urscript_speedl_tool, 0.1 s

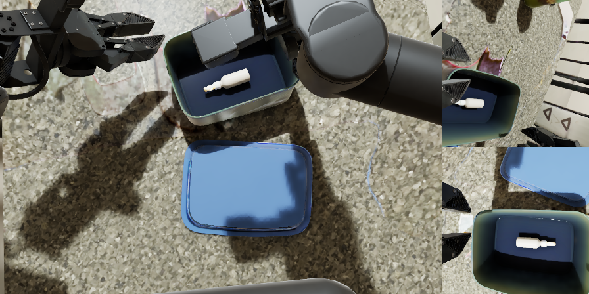R 127 751 323, 16 99 7, -36 0 93, 30. L -87 769 358, 71 60 38, 55 -12 -83, 27. Camera 894, 2 97 23, 100 -2 0

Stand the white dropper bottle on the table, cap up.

speedl(in_tool([0.146, 0.046, 0.025, 0.05, 0.07, 0.00]), a=5) # right
rq_move(185) # right
speedl(in_tool([-0.053, -0.020, -0.107, 0.27, 0.11, -0.22]), a=5) # left
rq_move(189) # left
